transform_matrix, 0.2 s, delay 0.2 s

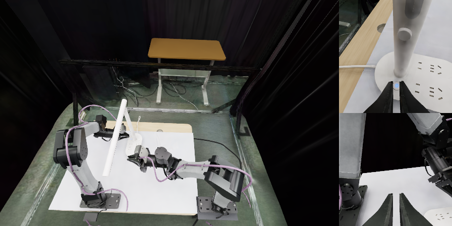R 163 152 214, 9 99 -9, 99 -10 -6, 8. L 363 238 81, 20 -80 -57, -97 -26 2, 7. Camera -87 -34 904, 62 0 -78, 3 -100 3
right matrix: 0.066 0.993 0.094 0.163 0.088 -0.099 0.991 0.152 0.994 -0.058 -0.094 0.214; gripper: 0.008
left matrix: 0.162 -0.967 0.199 0.363 -0.544 -0.256 -0.799 0.238 0.823 0.021 -0.567 0.081; gripper: 0.007

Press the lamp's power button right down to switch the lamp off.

right matrix: 0.022 0.999 0.023 0.142 -0.024 -0.022 0.999 0.151 0.999 -0.023 0.024 0.259; gripper: 0.007
left matrix: 0.155 -0.967 0.204 0.365 -0.542 -0.256 -0.801 0.237 0.826 0.014 -0.563 0.081
